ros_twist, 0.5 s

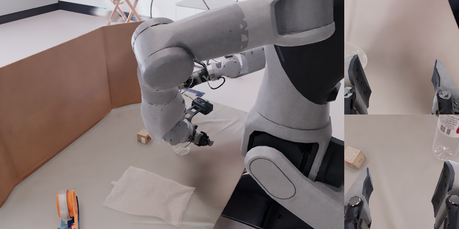R 505 -104 191, 81 44 -39, 46 -89 -5, 69. L 252 121 146, -10 -78 -61, -98 18 -6, 74. Camera -118 891 779, 46 -71 -53, -84 -54 0

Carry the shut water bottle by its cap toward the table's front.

right_twist: {linear: {x: 0.220, y: -0.040, z: 0.089}, angular: {x: -0.21, y: 0.50, z: -0.77}}
right_gripper: {position: 0.065}
left_twist: {linear: {x: 0.001, y: -0.149, z: -0.070}, angular: {x: -0.85, y: -0.05, z: 0.91}}
left_gripper: {position: 0.113}
